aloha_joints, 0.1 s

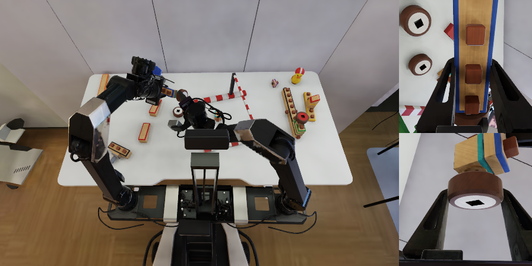R joints 60 121 -70 -39 -31 -103, 348 92 181, 88 45 -16, -1 36 93, 51. L joints -21 102 -85 32 -5 -91, 379 169 179, 57 -33 -76, 72 -25 65, 31. Camera -173 1 859, 47 3 -88, 3 -100 -2
[-0.363, 1.777, -1.484, 0.567, -0.093, -1.594, 0.32, 1.042, 2.109, -1.224, -0.680, -0.549, -1.795, 0.53]

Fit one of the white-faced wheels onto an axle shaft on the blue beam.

[-0.363, 1.777, -1.485, 0.566, -0.093, -1.594, 0.00, 1.043, 2.120, -1.243, -0.668, -0.554, -1.799, 0.11]
